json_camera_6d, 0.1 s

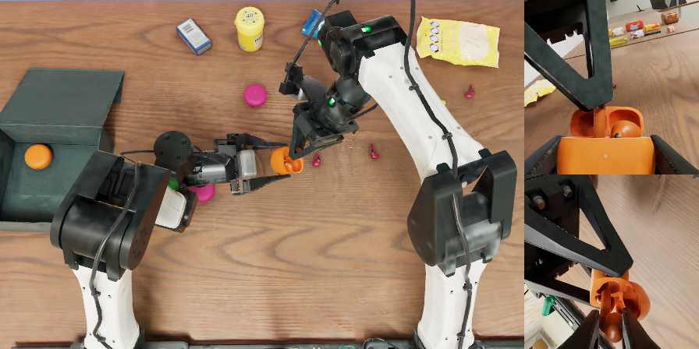R 60 -40 808, -48 56 68, 72 -19 67, 14. L 33 -23 832, 99 -10 4, 10 99 -8, 49. Camera 906, 1 -33 -94
{"right": {"position": [0.060, -0.040, 0.808], "rotation": [-0.499, -0.808, 0.313, 0.721, -0.187, 0.667], "gripper": 0.014}, "left": {"position": [0.033, -0.023, 0.832], "rotation": [0.033, -0.085, -0.996, 0.098, 0.992, -0.082], "gripper": 0.049}}

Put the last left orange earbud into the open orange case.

{"right": {"position": [0.058, -0.039, 0.808], "rotation": [-0.497, -0.807, 0.320, 0.723, -0.181, 0.667], "gripper": 0.009}, "left": {"position": [0.031, -0.024, 0.833], "rotation": [0.034, -0.085, -0.996, 0.106, 0.991, -0.081], "gripper": 0.038}}
